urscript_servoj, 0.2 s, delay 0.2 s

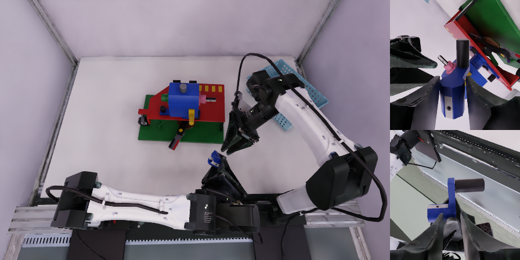R joints 17 88 79 -85 -45 20, 169 -120 228, -25 66 -71, -16 -75 -65, 21. L joints -94 105 85 -44 -52 65, 119 -98 213, 77 -34 -54, -20 68 -71, 30. Camera -89 -10 837, 47 -2 -88, -2 -100 1
servoj([0.3011, 1.5396, 1.3840, -1.4784, -0.7794, 0.3471]) # right
rq_move(193) # right
servoj([-1.6482, 1.8336, 1.4797, -0.7593, -0.9055, 1.1300]) # left
rq_move(165) # left

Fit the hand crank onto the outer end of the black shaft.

servoj([0.1199, 1.5830, 1.4961, -1.5785, -0.8487, 0.0198]) # right
rq_move(192) # right
servoj([-1.6482, 1.8336, 1.4797, -0.7593, -0.9066, 1.1300]) # left
rq_move(255) # left
